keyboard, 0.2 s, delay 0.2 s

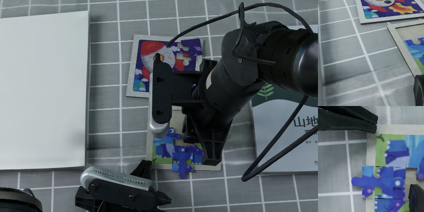R 36 694 290, -28 96 -1, 2 1 100, 6. L -30 698 235, 23 42 88, 96 1 -26, 0. Camera 711, -1 90 43, 100 2 0

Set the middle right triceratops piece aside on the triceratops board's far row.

R> d1 f1 x4
